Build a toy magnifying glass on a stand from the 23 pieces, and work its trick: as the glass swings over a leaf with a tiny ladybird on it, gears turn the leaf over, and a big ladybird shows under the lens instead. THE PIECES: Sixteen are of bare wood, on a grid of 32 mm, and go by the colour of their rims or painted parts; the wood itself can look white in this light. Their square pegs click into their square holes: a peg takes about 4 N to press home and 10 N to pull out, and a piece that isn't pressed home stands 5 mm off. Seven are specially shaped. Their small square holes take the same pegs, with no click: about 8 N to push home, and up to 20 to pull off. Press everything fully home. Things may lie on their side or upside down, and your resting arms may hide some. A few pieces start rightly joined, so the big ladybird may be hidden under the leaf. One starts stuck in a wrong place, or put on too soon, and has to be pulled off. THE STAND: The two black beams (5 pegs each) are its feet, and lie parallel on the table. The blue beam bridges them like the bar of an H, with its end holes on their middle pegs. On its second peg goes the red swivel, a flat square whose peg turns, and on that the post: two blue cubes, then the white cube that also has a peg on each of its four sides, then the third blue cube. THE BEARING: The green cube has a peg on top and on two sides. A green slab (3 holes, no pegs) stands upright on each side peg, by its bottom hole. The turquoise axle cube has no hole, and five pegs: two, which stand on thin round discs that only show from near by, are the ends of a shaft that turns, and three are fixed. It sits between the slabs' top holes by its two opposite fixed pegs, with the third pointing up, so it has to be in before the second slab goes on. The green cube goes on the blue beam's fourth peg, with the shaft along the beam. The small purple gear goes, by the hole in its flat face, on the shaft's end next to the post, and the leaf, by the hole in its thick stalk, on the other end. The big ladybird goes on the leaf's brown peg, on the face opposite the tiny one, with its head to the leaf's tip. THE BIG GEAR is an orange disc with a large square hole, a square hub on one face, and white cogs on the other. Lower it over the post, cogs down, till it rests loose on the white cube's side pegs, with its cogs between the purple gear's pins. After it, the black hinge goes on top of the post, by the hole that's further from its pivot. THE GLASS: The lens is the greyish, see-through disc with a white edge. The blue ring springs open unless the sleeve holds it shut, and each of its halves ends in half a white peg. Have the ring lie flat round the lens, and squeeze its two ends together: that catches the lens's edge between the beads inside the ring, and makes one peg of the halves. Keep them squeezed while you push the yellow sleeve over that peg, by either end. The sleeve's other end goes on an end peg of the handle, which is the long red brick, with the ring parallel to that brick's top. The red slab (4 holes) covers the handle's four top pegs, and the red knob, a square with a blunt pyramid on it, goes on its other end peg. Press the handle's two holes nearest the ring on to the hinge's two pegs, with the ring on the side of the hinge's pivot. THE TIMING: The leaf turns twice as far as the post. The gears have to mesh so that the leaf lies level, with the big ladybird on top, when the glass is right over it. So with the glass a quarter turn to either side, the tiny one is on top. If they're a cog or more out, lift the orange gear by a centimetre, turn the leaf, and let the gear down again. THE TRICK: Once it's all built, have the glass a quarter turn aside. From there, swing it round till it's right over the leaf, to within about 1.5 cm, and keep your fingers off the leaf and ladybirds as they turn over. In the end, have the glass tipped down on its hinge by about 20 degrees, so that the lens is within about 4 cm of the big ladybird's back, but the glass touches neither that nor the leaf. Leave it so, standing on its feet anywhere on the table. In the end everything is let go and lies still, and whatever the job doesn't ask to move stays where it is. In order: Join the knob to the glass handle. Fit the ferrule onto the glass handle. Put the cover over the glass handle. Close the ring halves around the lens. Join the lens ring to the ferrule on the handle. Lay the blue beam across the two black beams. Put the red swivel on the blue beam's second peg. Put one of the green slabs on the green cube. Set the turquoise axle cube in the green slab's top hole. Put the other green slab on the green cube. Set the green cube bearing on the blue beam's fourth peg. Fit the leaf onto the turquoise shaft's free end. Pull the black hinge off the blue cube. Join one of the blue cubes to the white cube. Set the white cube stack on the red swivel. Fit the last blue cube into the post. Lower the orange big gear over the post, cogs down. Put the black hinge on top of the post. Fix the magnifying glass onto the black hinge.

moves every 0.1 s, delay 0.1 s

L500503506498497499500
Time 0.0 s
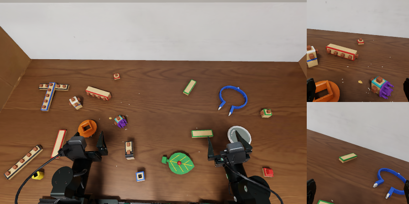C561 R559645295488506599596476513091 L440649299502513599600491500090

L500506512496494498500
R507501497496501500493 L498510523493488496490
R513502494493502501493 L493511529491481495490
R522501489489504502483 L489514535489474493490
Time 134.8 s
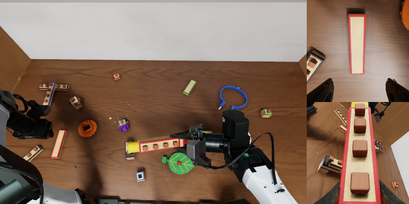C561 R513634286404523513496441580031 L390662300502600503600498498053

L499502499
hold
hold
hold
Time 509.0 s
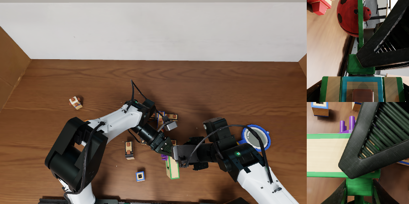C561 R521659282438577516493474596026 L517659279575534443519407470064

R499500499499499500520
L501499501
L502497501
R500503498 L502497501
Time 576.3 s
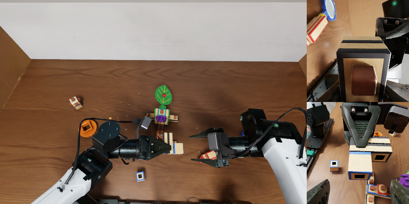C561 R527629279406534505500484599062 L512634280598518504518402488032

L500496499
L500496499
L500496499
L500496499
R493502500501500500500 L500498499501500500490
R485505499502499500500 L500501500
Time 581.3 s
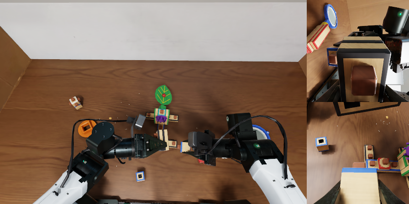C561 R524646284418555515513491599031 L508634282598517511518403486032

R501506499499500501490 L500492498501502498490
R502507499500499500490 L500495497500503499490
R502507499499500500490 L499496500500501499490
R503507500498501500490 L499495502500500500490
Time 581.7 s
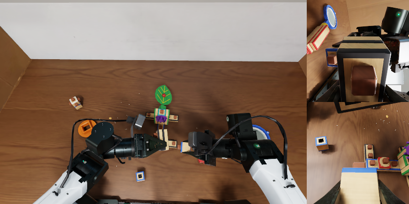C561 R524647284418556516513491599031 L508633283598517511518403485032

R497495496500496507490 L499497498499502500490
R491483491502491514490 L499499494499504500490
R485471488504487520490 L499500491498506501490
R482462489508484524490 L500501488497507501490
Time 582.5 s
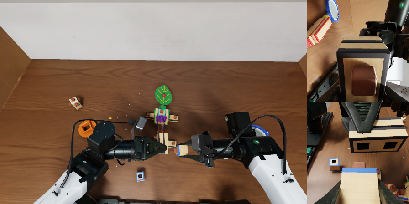C561 R520639279408538505501490599031 L508635280598519506520403487032

R499492503503499504490 L500494497
R499493502502499504490 L499495497
R499494503502499503490 L499495497
R499494503502499503490 L500495497
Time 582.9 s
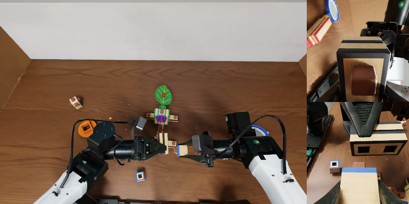C561 R520638279407536504500489599031 L508635280598519506520403487032

R499494503502499503490 L500495497
R500494503502499503490 L500495497
R500494503502499503490 L500495497
R499494503503499503490 L499495497
R499494504503499503490 L499495498
R499494503502499503490 L499495498
R500494503502499503490 L500495497
R501500499500500501490 L494502500499501503490
R502507496498500500490 L488509504499500507490
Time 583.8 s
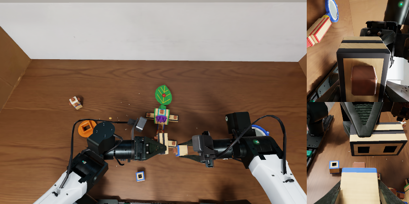C561 R519638279407536504500488599031 L508636280598520506521403488032

R502506496 L483511509501500512490
R502506497 L482506513505502513490
R502505498 L480503518508504515490
R502505498 L478505520510504517490
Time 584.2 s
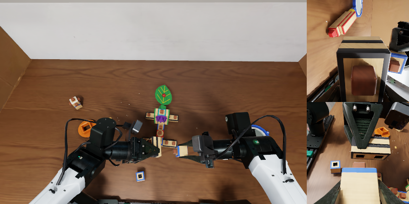C561 R519638278407536504500490599031 L501646280592538504538408499032

R502505498 L474510523511505520490
R502505499 L470514526512505524490
R502505499 L467519529511505526490
R502505499 L465521530511505528490
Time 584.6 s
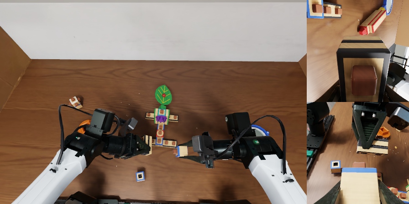C561 R520638278407536503500490599031 L492653284580560500560420499032

R502505499 L463523530509504529490
R502505499 L461525529507503530490
R502504499 L460527528505502531490
R501502500 L458527527503502532490
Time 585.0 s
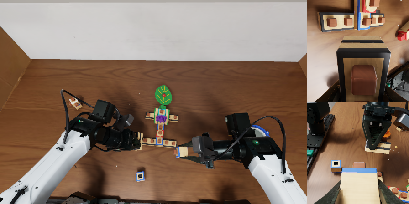C561 R520639278407536503500490599031 L481662290559581500581441493032

L457527527502501533490
L456527527501500533490
L457526527501500533490
L458525526501500532490
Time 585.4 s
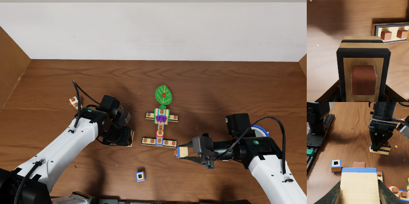C561 R520639278407536503500489599031 L470673297530595499595470490032

L464526518500500527490
L470527512500500522490
R500497502501500500490 L481519513502500514490
R500494504 L489514511502500508490
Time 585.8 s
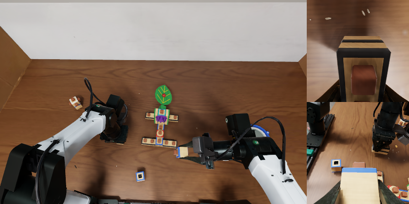C561 R520639278407536504500490599031 L461682302505600499599495490032

R500494504 L493508505501499505490
R500494505 L495506501499499503490
R499493505504500501490 L496505498498499502490
R499493505504500501490 L496505498
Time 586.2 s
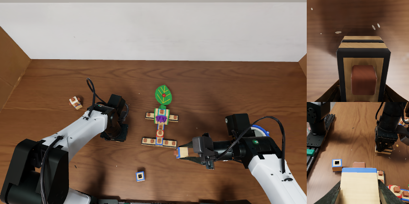C561 R520640278407536503500491600031 L459683304502600502599499490032

R499493504 L497505498
R499493504 L497505498
R499493504 L496505497
R499493504 L496505497
R499493504 L496505497
R499493503 L497504498
R499494502 L497504498
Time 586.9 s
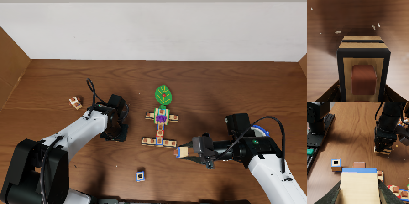C561 R520640278407536503500490600031 L459683304502600502599499490032

R499494502 L497504498
R500494502 L497503498
R500494502 L497503498
R499494502 L497503498
R499494502 L497503498
R500494502 L497503498
R500494502 L498503498
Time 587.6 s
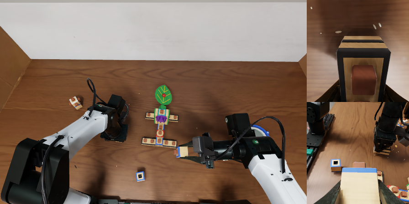C561 R520639278407536504500490599031 L459684304501600502599499490032

R499494502 L499502499
R499494502
R500494501
R500494501
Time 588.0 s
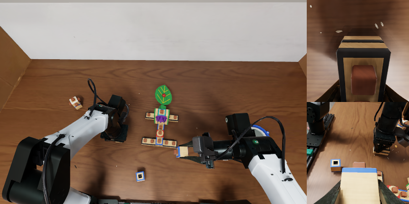C561 R520639278407536504500489599031 L459685304500600501599500490032

R500494502
R499494502 L499503500
R499494502 L499506500
R500495501 L500507500
R500495501 L500508500
R500495501 L499508500501500501490
R500495501 L499507500
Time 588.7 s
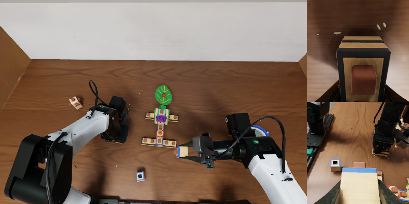C561 R520639278407536504500489599031 L459687304500600501599500490032

R500495501 L499504500
R499495501
R500496501
R500498500
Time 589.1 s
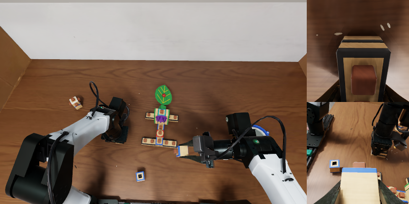C561 R520638279407536504500488599031 L458688304499600501599501490032

hold
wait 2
L500501501500499500526
L500501500500499500526
L500500500500499500521
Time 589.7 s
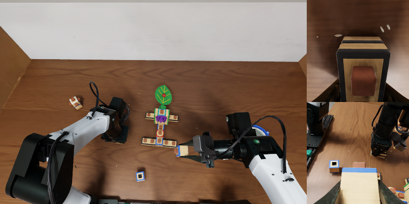C561 R520638279407536504500488599031 L458688304499600501599501490045

hold
hold
hold
hold
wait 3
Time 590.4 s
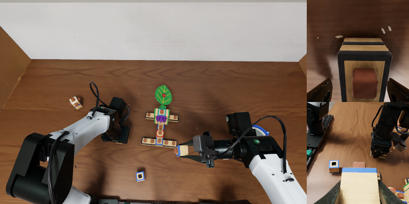C561 R520638279407535504500488599031 L458688304499600502600501490056

L501485503502500499500
L502471507504500499500
L503456509505500499500
L505443517508501498500
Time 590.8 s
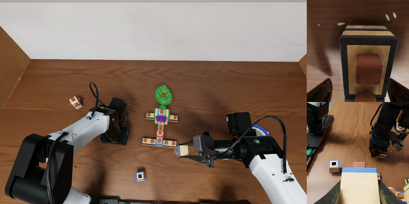C561 R520638279407535504500488599031 L457686301498600498600502491056

L499439521510502498507
L493441521509503498507
L480442526510509498519
L469441532511514497516
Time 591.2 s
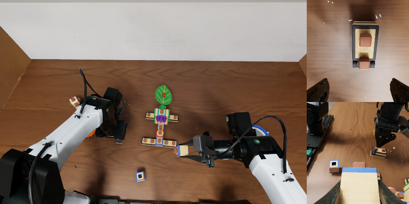C561 R520638279407535504500488599031 L456671304499600500600501491067

L461446536510520497515
L459451537509524497509
L457459538508528497500
L456467538507530496500
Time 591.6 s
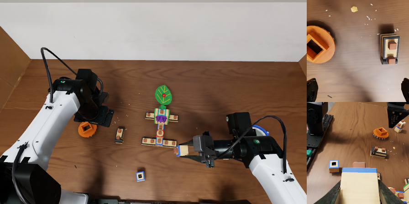C561 R520638279407535504500488599031 L442655314500600507598501480086

L454475539507532495500
L453480541509533495500
L453491541509533495500
L454499540509534495500
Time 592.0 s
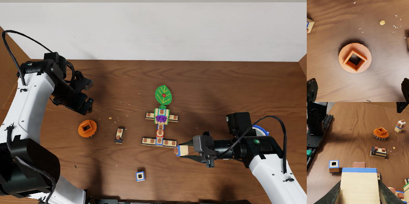C561 R520638279407535504500488599031 L424649327505599511591500458086

L455509539509533495500
L457515539509532495500
L460521536509530495500
L463525534509528495500
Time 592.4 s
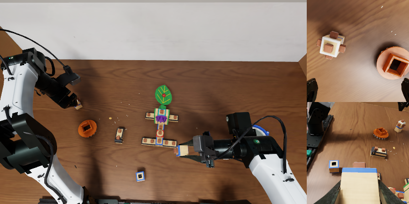C561 R520638279407535504500488599031 L407655339512598513577499436086

L474526528509523496500
L484525525509519497500
L498520518507514497500
L506517514505510497500
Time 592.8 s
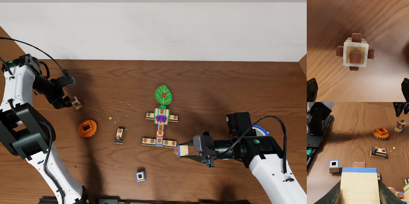C561 R520638279407535504500488599031 L398667345517598513564499423086

L507509509504506497500
L508507505502504496500
L507505503501504496500
L506504503502503496500
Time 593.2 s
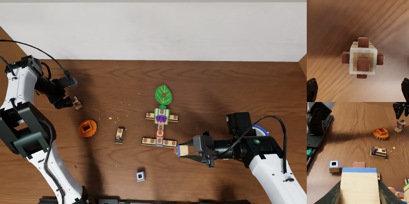C561 R520638279407535504500488599031 L398669347517597514561501421086

L506504503502503496500
L506503503502503496500
L506502504502503496500
L506502504502503496500
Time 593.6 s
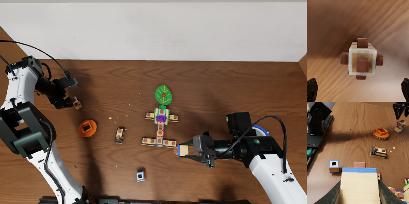C561 R520638279407535504500488599031 L398669347518597514561501421086

L506502504502503497500
L506502504502503497500
L505502504502503497500
L505502504502503497500
L505502504502503497500
L505502504502503497500
L505502504502503497500
L504502503501503497500
L503502502501502498500
L502501502
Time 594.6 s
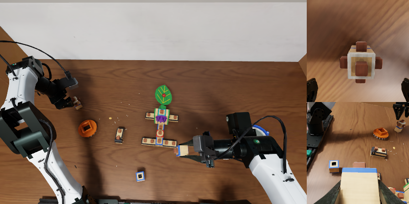C561 R520638279407535504500488599031 L399670347520597515560500420086

L501498502
L501498502
L501498501
L501498501
L501498501
L500498501
L501498501
L500498501
L500498501
L502504502501500500496
L504510503
L508515502
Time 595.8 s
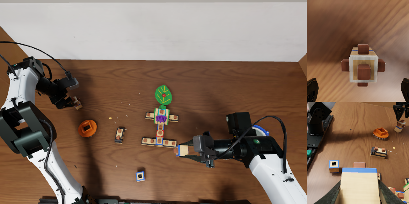C561 R520638279407535504500488599031 L399671348520597516559501419084

L510513502499501499500
L510509502
L507508502
L505510501
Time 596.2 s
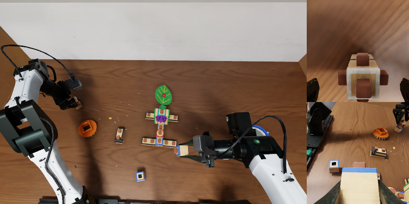C561 R520638279407535504500488599031 L401675349520597516557501418083

L505511501
L504510500
L504510499
L502511499
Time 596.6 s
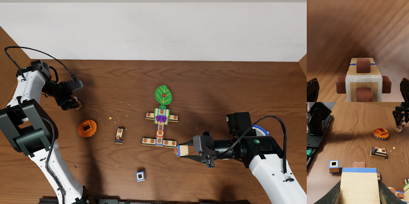C561 R520638279407535504500488599031 L401677350520597516557502418083

L502510499499498499500
L502508498499498498500
L502506498498498498500
L502504499499498499500
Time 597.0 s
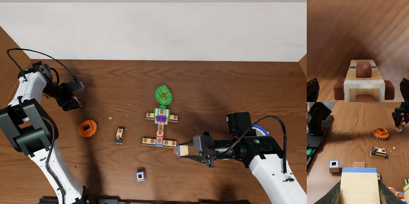C561 R520638279407535504500488599031 L402679350520597516557502418083

L501503499
L501502499
L501501499
hold
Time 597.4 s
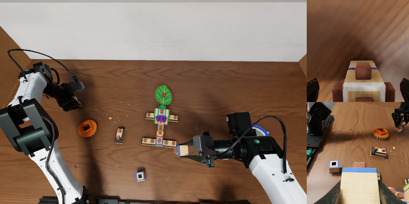C561 R520638279407535504500488599031 L402680350521597516557501418083

hold
hold
hold
hold
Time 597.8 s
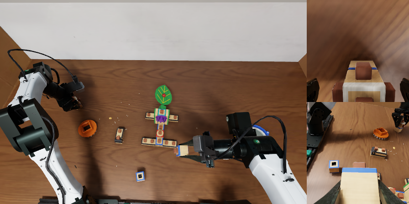C561 R520638279407535504500488599031 L402680350521597516558501418083

hold
hold
hold
L501500500500500500460
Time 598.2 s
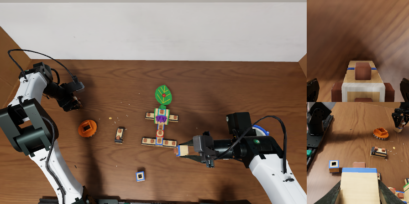C561 R520638279407535504500488599031 L402680350521597516558501419083

L501500499500500500460
L501500500500500500460
L500499500500500500460
L500499500500500500460
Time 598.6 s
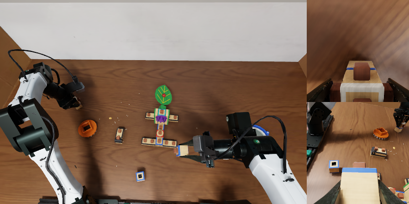C561 R520638279407535504500488599031 L402680349521597516559500419054

L500499500500500500460
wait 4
R500498501 L499482503502500501490
R499497502501500500490 L497465505504500502490
R499497502 L503454502503498499490
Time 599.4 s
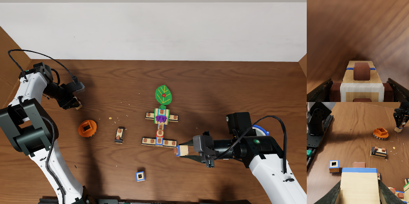C561 R520638279407535504500488599031 L402680349522597514559499419054

R500498501 L508446501504496497490
L524447488499492490490
L536447478496488485490
L544443476497486482490
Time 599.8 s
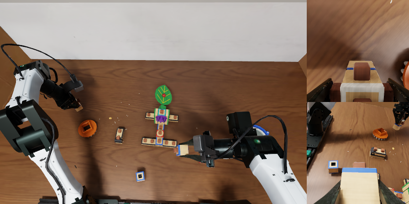C561 R520637279407535504500487599031 L407672343530595506562485423054

L549443473497484480490
L552448469494483477490
L553452469493483476490
L553455469492483475490
